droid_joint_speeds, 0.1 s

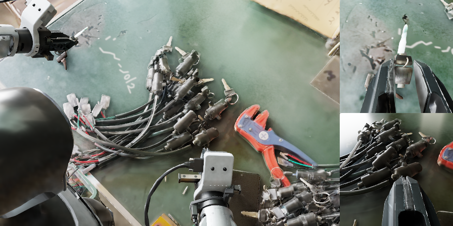R joints -12 -48 8 -38 56 40 6, 281 -70 68, 65 67 -36, 69 -72 -9, 0. L joints 12 65 49 -17 -72 68 -6, 266 323 72, 78 -10 -62, -2 -99 13, 20. Camera 49 -199 758, 32 31 -90, 70 -72 0

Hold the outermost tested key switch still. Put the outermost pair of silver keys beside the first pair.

[0.00, 0.00, 0.00, 0.00, 0.00, 0.00, 0.00, 1.00, 0.48, 0.00, 0.37, 0.23, 0.31, -0.10, -0.61, 1.00]
